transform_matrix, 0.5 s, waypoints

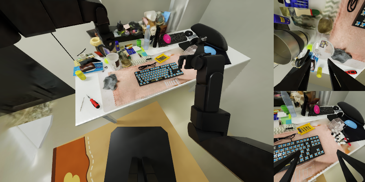R 601 -279 146, 82 -11 -56, -4 -99 13, 99. L 698 196 173, 14 5 -99, -84 -52 -15, 44. Base. Camera 219 26 447, 50 0 -86, -1 -100 0
right matrix: 0.571 -0.037 0.820 0.601 0.089 -0.990 -0.107 -0.279 0.817 0.133 -0.562 0.146; gripper: 0.099
left matrix: 0.526 -0.839 0.139 0.698 -0.850 -0.524 0.054 0.196 0.028 -0.147 -0.989 0.173; gripper: 0.044
base: 0.000 0.000 0.000

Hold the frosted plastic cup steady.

done
